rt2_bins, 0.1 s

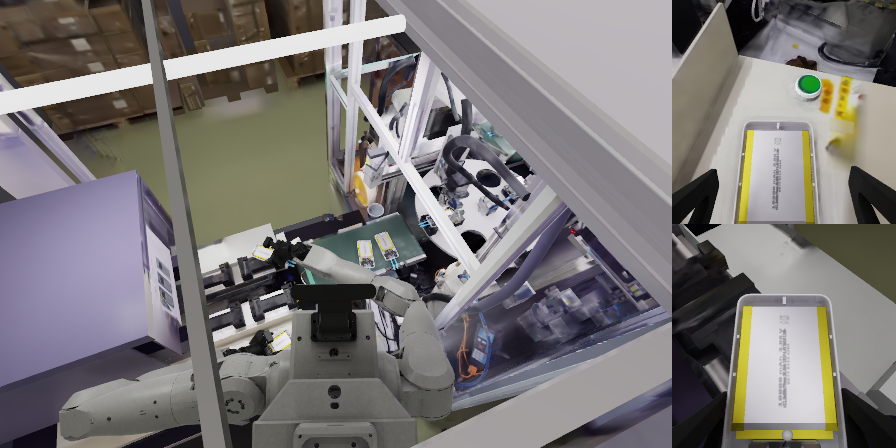R 582 291 274, 26 74 -62, 95 -33 1, 68. L 224 240 190, 45 -64 -62, -82 -57 0, 80. Camera -107 -3 1599, 54 0 -84, 1 -100 0

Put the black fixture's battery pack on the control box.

0 128 128 128 128 128 128 114 128 128 128 128 128 128 25
